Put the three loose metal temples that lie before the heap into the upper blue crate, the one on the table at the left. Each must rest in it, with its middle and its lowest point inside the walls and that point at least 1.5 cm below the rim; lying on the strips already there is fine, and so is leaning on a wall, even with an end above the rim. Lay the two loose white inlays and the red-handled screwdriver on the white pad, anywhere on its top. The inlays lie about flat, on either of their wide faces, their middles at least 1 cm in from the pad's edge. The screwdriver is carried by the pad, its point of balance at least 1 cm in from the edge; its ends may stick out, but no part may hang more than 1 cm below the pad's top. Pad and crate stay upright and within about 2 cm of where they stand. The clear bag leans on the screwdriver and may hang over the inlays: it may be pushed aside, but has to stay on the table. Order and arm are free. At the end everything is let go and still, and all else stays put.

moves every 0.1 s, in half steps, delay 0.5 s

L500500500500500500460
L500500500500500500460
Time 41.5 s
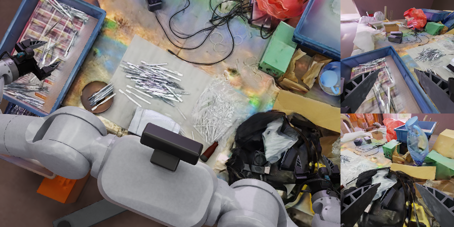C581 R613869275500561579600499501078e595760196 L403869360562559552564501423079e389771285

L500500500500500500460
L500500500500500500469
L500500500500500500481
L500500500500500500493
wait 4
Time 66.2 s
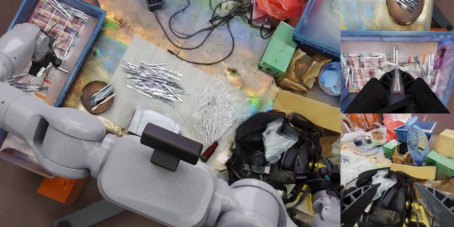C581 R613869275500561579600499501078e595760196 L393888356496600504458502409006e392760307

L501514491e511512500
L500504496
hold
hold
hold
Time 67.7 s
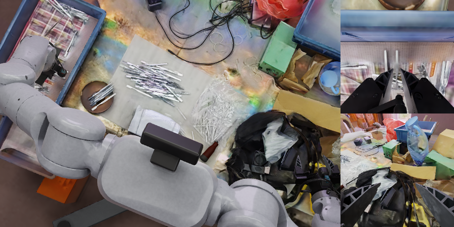C581 R613869275500561579600499501078e595760196 L392906352495600502457500410016e403775309

L503496501e496496500
L506484504e487484499
L511468511502500499500e476470499
L512452513e465456499
L518440512504498499500e460446497
L523430508e459438495
L526422500e460434492
L529420493e463432489
L528424489499500498500e470436488
L525434486e476446488
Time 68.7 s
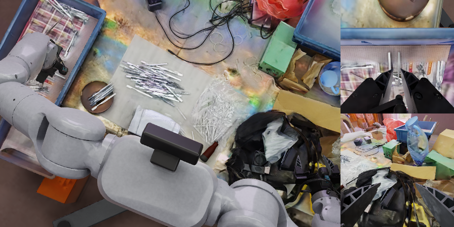C581 R613869275500561579600499501078e595760196 L395899353495600502456500410016e398769309

L518448486e481458490
L513466488e489472494
L501486493e497488497
L497496499
hold
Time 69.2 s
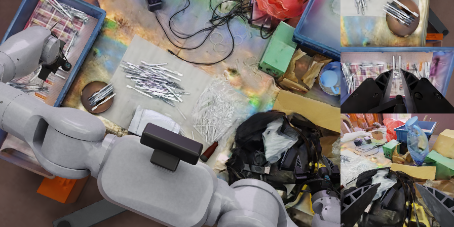C581 R613869275500561579600499501078e595760196 L402881351496600502457500410016e390755307

hold
hold
L506506500e503508503
L533526496498498501500e512528508
L572554491e526556517
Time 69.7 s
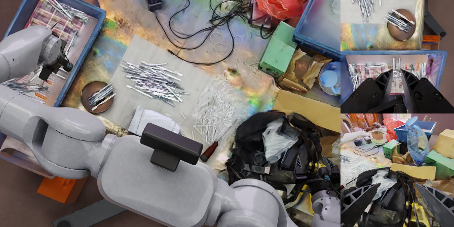C581 R613869275500561579600499501078e595760196 L405876350497600502456500410016e388750305

L611574486499500496500e541578522
L640584479498500494500e557592525
L660586470498500494500e572600523
L675580464e584600520
L679568459498502494500e590592516
L672552457498502494500e590578509
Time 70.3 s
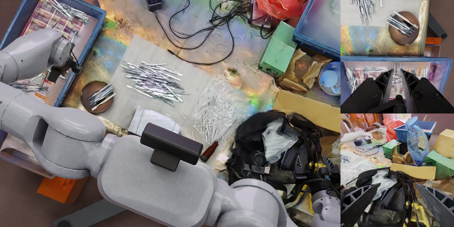C581 R613869275500561579600499501078e595760196 L413883349496600502458500409016e392757307

L648536460e584562505
L618522466e567544501
L574512479e543526500
L531504492e517510500
L504502500
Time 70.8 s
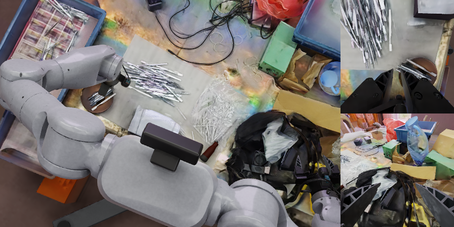C581 R613869275500561579600499501078e595760196 L451901341498600500459500409016e409778312

hold
hold
hold
hold
hold
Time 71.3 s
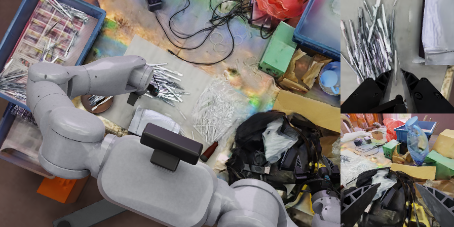C581 R613869275500561579600499501078e595760196 L472905335500600500458500409016e421787312

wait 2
L500506500
L502512499
L502516499
L501516497
L500516496
L500514496
L500512496
L500508496
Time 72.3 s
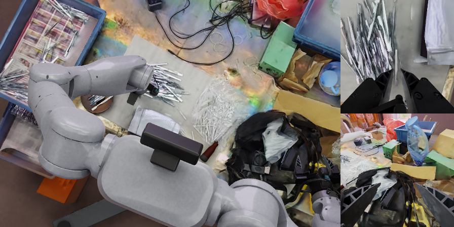C581 R613869275500561579600499501078e595760196 L471907335499600500459500409016e422788312

L500506496
L500504496
L500502496499502498495
L500502496499502498495
L499502496500500500495
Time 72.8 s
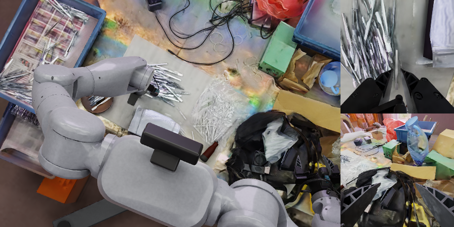C581 R613869275500561579600499501078e595760196 L471910335499600500459500409016e424789312

L499500498500500500495
L500500500500500500495
L500500500500500500495
L498500501500500500495
L498500501500500500495
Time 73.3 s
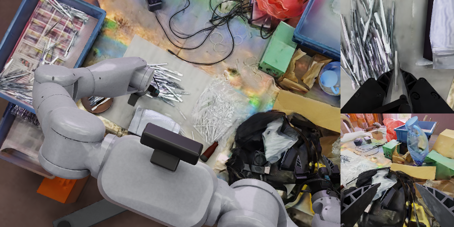C581 R613869275500561579600499501078e595760196 L472910335500600500458500409011e424789311

L498500501500500500495
L500488500500500500507
L500476500
L500468500
L500468504
L502478506
L500478506
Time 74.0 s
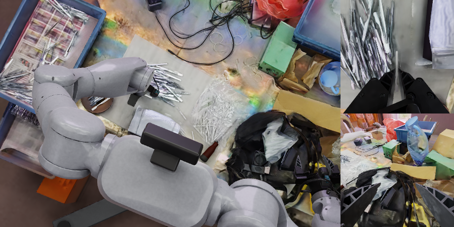C581 R613869275500561579600499501078e595760196 L472910335500600500458500409005e424789311

L501472504
L500466504
L502466506
L500478506
L502490506
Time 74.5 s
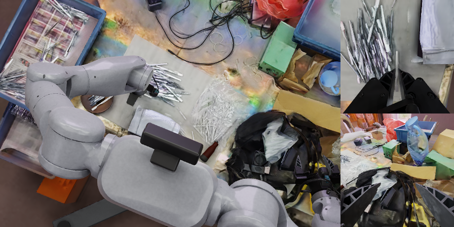C581 R613869275500561579600499501078e595760196 L471904334500600500458500409006e420786312

L500496504
L501496504
L501496504
L501498504
hold
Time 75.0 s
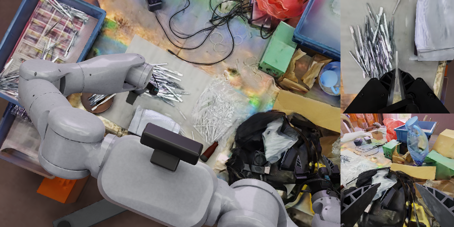C581 R613869275500561579600499501078e595760196 L471898334500600500458500409006e417784313

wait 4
L489498504e491494499
L456496513e474482500
L413490524501502502500e452464498
L371480534e431444495
L342468535501502504500e420426489
L319452533e415412482
L314438525500500504500e417400475
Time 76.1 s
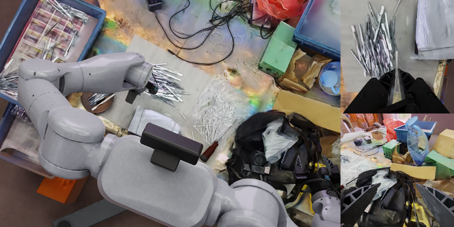C581 R613869275500561579600499501078e595760196 L470898335500600500458500409006e415782313

L318424519e425394470
L335416512501500504500e439394466
L353414505e451398464
L382422495e465412467
L412436496501498502500e478432472
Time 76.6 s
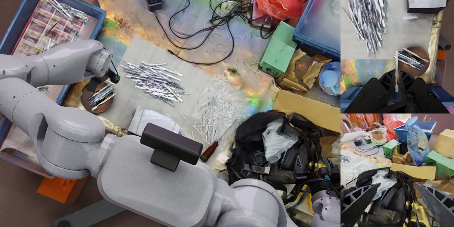C581 R613869275500561579600499501078e595760196 L436890344498600501456500410006e399766311

L451460496e488458481
L483484496e494482491
L500498496
L505500496
L505500496
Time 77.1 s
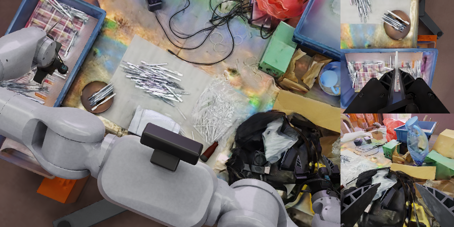C581 R613869275500561579600499501078e595760196 L399870346496600502456500410006e386743304

L505500496
L503502497
L504500499
L500506500e501506502
L494526507e506520509
L488552513e511542517
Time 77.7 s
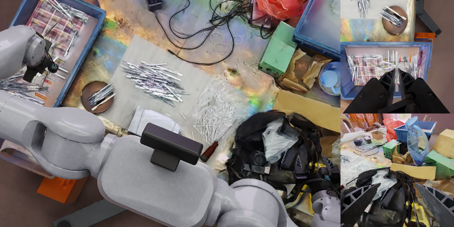C581 R613869275500561579600499501078e595760196 L395866346495600502457500410006e384739302

L485574510e520560522
L482590509500500500500e526572522
L482598503e532582522
L485602495e539586517
L489598489e542584513
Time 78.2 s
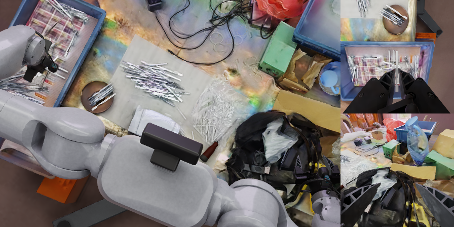C581 R613869275500561579600499501078e595760196 L395869347496600502457500410006e385742303

L493590483e544578508
L494576481e540566503
L497558482499502503500e532550500
L499534487e521532498
L501516491e510514498
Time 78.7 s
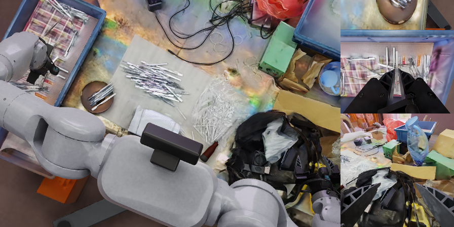C581 R613869275500561579600499501078e595760196 L391891350497600503457501410006e392759308

L500506496
L501502497
L501502497
hold
R500500500500500500460 L501502497498500501514
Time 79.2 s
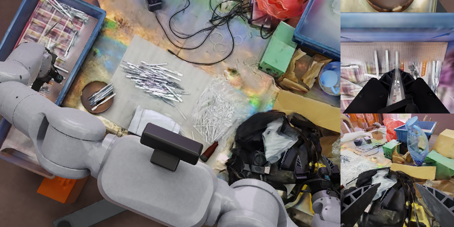C581 R613869275500561579600499501078e595760196 L390905347496600503457501410006e400772308

R500500500500500500460 L499502498498500501509
R500500500500500500460 L500500500500500500505
R500500500500500500470
R500500500500500500482
R500500500500500500493
hold
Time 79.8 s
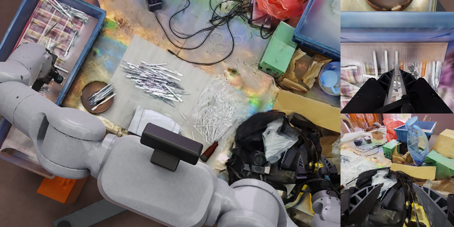C581 R613869275500561579600499501055e595760196 L390906347495600502456500410013e400772308

hold
hold
hold
hold
hold
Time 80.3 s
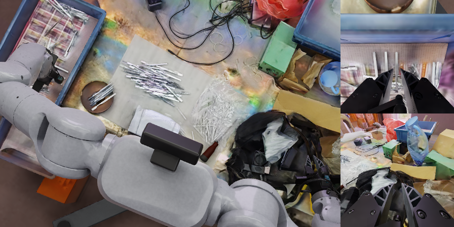C581 R613869275500561579600499501015e595760196 L390906347496600502456500410016e400772308

hold
L500494500e496494500
L501478502e485480500
L503458503e471460498
L507438506e462442496
L510426503e458430493
L512422497e461426490
L514424492e467430487
L513438490e473442487
L510460492e486464491
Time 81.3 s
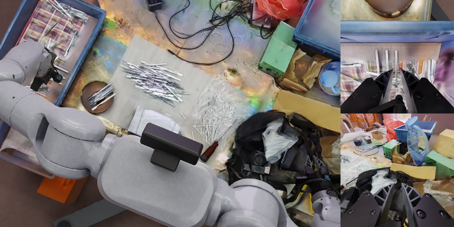C581 R613869275500561579600499501015e595760196 L390900347495600502456500410016e396767308

L506482498e494484496
L502494499
hold
hold
hold
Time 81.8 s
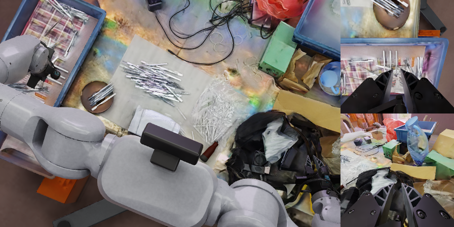C581 R613869275500561579600499501015e595760196 L393883345495600502457500410016e388752306

R497502503e500502500
R491506510501504502500e499506503
R480512521500508506500e498512505
R465516531502510510500e497518508
R453520545503512512500e496524512
R439524552501514514500e496530517
R426524562500516517500e496534523
R413524569497514519500e497536529
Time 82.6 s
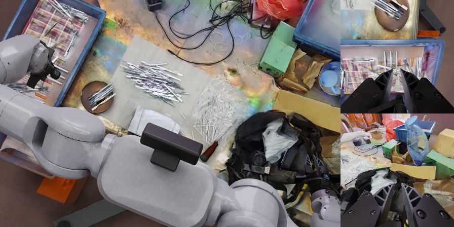C581 R612870276501561579600500499015e594761197 L393882345495600502456500410016e388750305

R400524572495512519500e497538536
R390518574495510519500e500540543
R376516573493506520500e500538549
R368510570490500517500e501536558
R363504561487496516500e504532563
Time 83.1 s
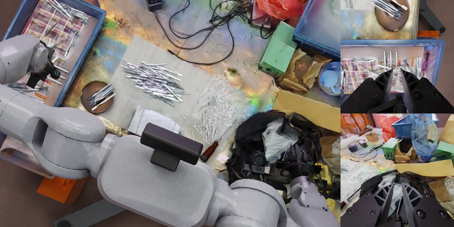C581 R599877286504563578598511486015e594767201 L393882345495600502456500410016e388750305

R363496550486490512500e505526567
R367492538483486507500e505522571
R376488524482482503500e506514575
R387484508481478501500e509508576
R408482496481476495500e509500576
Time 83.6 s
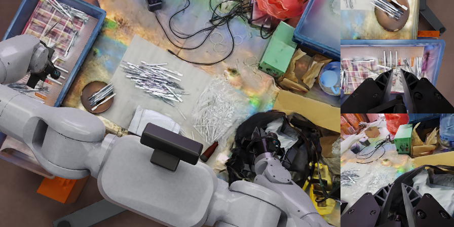C581 R571883300500571571594523477015e594775212 L393882345495600502456500410016e388750305

R428482486481476490500e508494574
R446484478484474487500e509490570
R465486473484474483500e507484566
R483486468486476482500e507482560
R493484473489478483500e506480552
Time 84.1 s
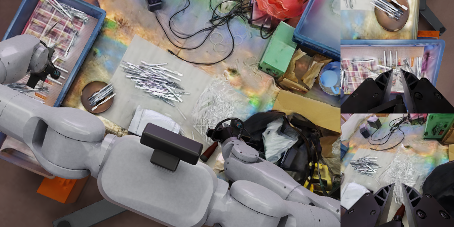C581 R542883303490583555596522484015e595779229 L393882345495600502456500410016e388750305

R505488474489480483500e504480543
R507490480492484486500e503484535
R507492486496488489500e502488527
R503494492497492493500e500492517
Re500496506
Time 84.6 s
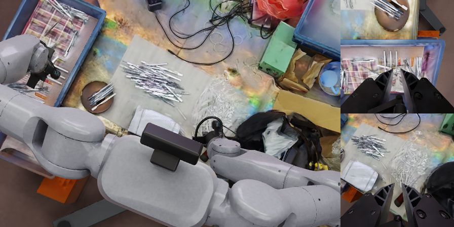C581 R533880294492592538600507502015e597776244 L393882345495600502456500410016e388750305

hold
hold
hold
hold
R498508501498500501500e495504504
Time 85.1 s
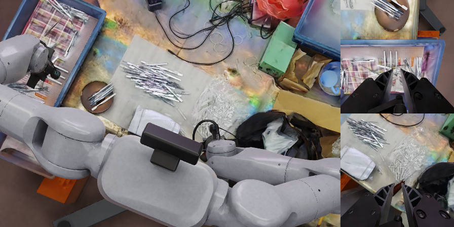C581 R534879290498595533599497512015e598773251 L393882345495600502456500410016e388750305

R493532499491496499500e484514519
R488562498483494496500e468528539
R479580502476492494500e451538554
R468586506474492495500e437542564
R459580516475494497500e427540566
R452568519478496498500e423536561
R451554522481498501500e426528553
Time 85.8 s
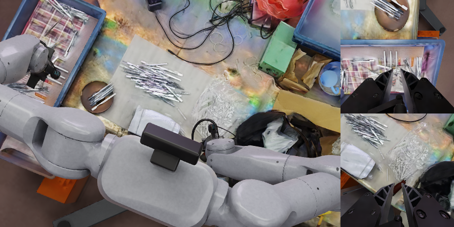C581 R534883289499596528599497514015e596775254 L393882345495600502456500410016e388750305

R456538520486500501500e438520540
R473520517491500499500e460512524
R486508508e482506509
R494502502
hold
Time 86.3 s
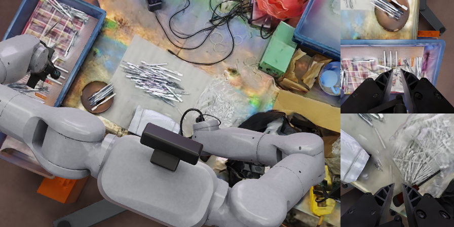C581 R526902291500600505598499518015e581783268 L393882345495600502456500410016e388750305

hold
hold
R500508500
R500514500
R499516498
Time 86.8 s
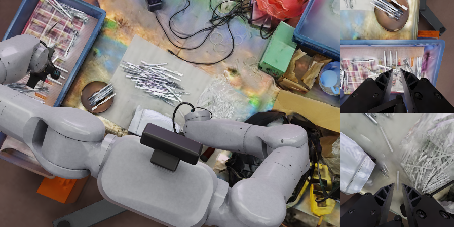C581 R521905293500600500598500518015e573786272 L393882345495600502456500410016e388750305

R499516498
R499516498
R501516497
R501512497
R501508497
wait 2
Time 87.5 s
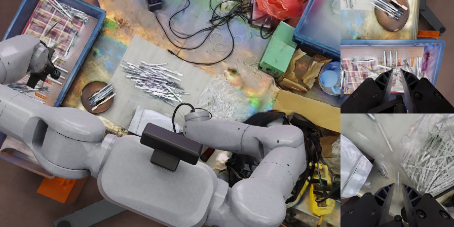C581 R521908293500600500598500518015e571787272 L393882345495600502456500410016e388750305

R502502499500500500495
R502502499500500500495
R500500500502500499495
R500500500500500500495
R499500498500500500495
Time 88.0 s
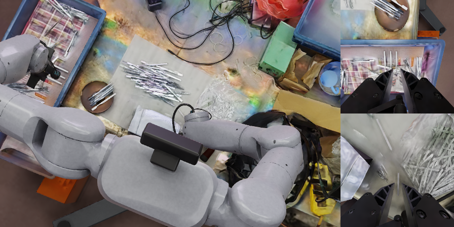C581 R521910293500600499598500518015e570788272 L393882345495600502456500410016e388750305

R500500500500500500495
hold
hold
hold
R500488500500500500507
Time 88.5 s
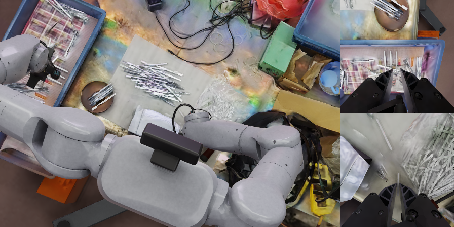C581 R521911293500600500598500518004e570788272 L393882345495600502456500410016e388750305

R500476500
R503470501
R504468505
R503468503
R501472504
R501472504
R501470504
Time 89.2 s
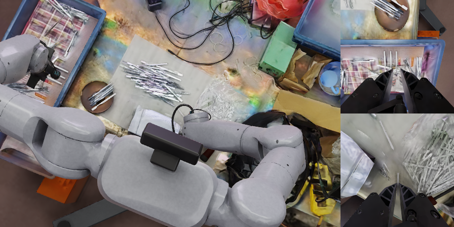C581 R520908293500600500598500519003e572787272 L393882345495600502456500410016e388750305

R503468503
R503468503
R504468505
R502472506
R501486504
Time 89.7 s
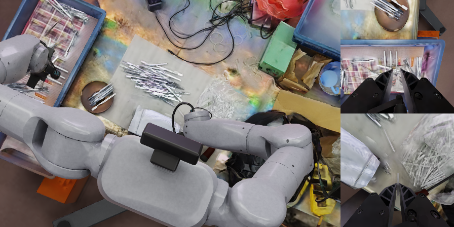C581 R520901293500600500598500519003e576784272 L393882345495600502456500410016e388750305

R501496502
hold
hold
hold
hold
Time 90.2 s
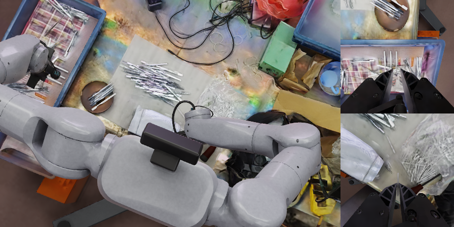C581 R521894293500600500598500519003e579781273 L393882345495600502456500410016e388750305

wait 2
R489502504501494502500e493502505
R461512516501482504500e470510516
R422522527501464504500e435522532
R387524530502450506500e405528542
R361520530502442506500e383526542
R354510528501440502500e369522539
R357498525499446498500e366512530
R371488521501454497500e377504521
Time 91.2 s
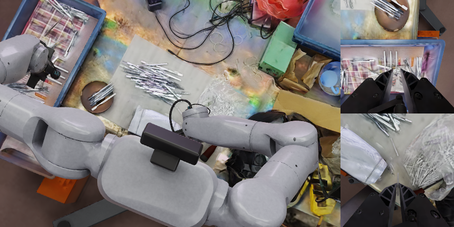C581 R517895295499600500596501527003e575782275 L393882345495600502456500410016e388750305

R397482517503466497500e401498511
R435486509501480497500e436496506
R468494502500490500500e471498503
R494500500
hold
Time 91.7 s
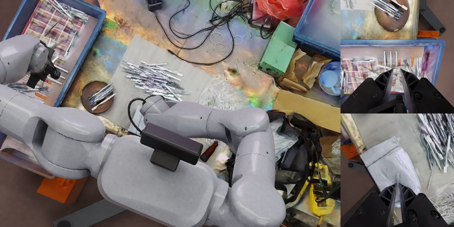C581 R487898302498600499573502568003e550787283 L393882345495600502456500410016e388750305

hold
hold
R500506500
R500512500
R497514499
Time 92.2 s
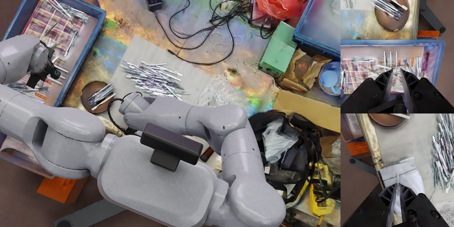C581 R476896304499600500564500577003e537787285 L393882345495600502456500410016e388750305

R497512497
R497510499
R497508499e485494506
R498508501e485492506
R498504505
R500502504502500499514
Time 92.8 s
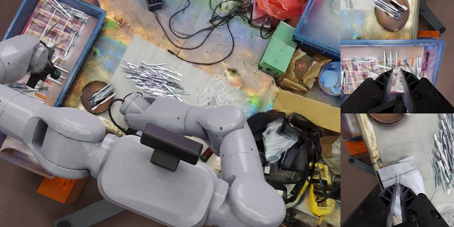C581 R476898304500600500563500577003e536787284 L393882345495600502456500410016e388750305

R496500501500500500512
R498500501500500500507
hold
hold
hold
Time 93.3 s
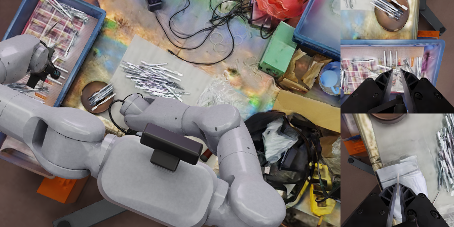C581 R476900304500600500563500577005e534786285 L393882345495600502456500410016e388750305

R497488499
R497476499
R501472502
R504486505
R504496505
R503500503
R503500503
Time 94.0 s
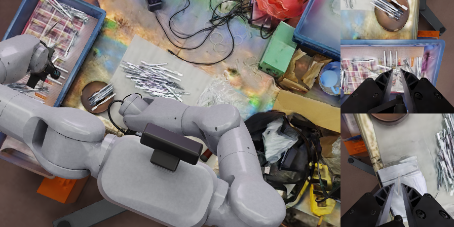C581 R475899304500600500563500578015e534786285 L393882345495600502456500410016e388750305

R503500503
R503500503
hold
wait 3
R535500512499506498500e526496505
R607498541499520498500e582486510
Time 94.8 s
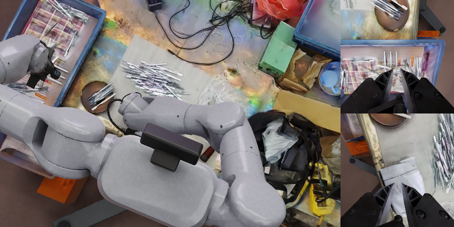C581 R475896304500600500563500577015e538785286 L393882345495600502456500410016e388750305

R666488570502532499500e627470512
R651482567502530499500e615468508
R579488535502516499500e559480502
R517496506
R496498495
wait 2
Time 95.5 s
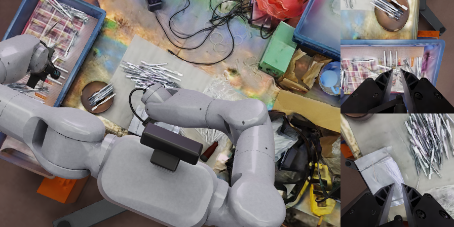C581 R496895312500600500574500568015e551782288 L393882345495600502456500410016e388750305

R506516504e492506497
R526550516500506500500e481522486
R545576516499510498500e471534477
R541566505497508499500e477530479
R518532497e487514488
